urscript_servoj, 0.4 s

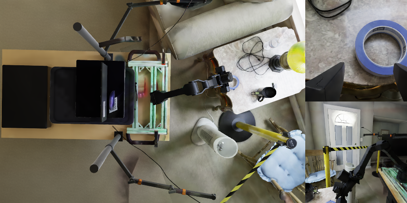R joints 17 138 75 13 1 1, 511 152 120, 61 17 -77, 26 -97 0, 47. Camera -54 10 1998, 2 -2 -100, 100 2 2
servoj([0.2955, 2.4098, 1.3072, 0.2202, 0.0219, 0.0257])
rq_move(116)

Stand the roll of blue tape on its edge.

servoj([0.2961, 2.5816, 1.4705, 0.2137, -0.0019, 0.0059])
rq_move(115)
